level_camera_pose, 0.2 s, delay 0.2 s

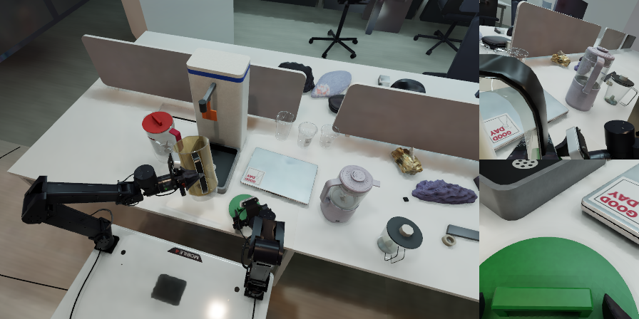R 35 1025 509, -37 42 83, 91 0 41, 87. L -131 775 519, 93 2 36, 35 -31 -89, 11. Camera 1056, 1 80 60, 100 -1 0
R509756377463542583591500541087 L467694380593502536535469411011

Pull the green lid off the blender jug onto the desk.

R509756377463542583591500541088 L463698369597499523523490403000
